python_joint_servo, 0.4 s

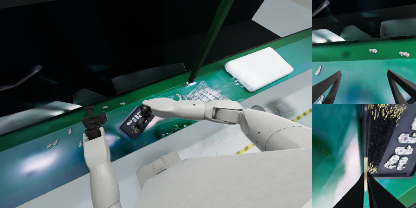R joints -32 -30 68 88 43 -24 75, 469 -51 70, 1 0 -100, 87 49 1, 6. L joints -6 8 -1 -99 0 40 -1, 600 273 170, 80 7 -60, -1 -99 -14, 89. Torso joints -157. Base. Head -25 62. Camera 183 33 875, 41 -21 -89, -43 -90 2
right.servo_j([-0.560, -0.525, 1.194, 1.533, 0.749, -0.419, 1.308])
right.gripper.move(0.006)
left.servo_j([-0.097, 0.134, -0.015, -1.721, 0.004, 0.705, -0.018])
left.gripper.move(0.089)
torso.move(-0.157)
base.move(0.000, 0.000, 0.000)
head.move(-0.437, 1.076)

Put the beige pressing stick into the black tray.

right.servo_j([-0.558, -0.389, 1.162, 1.408, 0.760, -0.589, 1.308])
right.gripper.move(0.001)
base.move(0.000, 0.000, 0.001)
head.move(-0.437, 1.073)
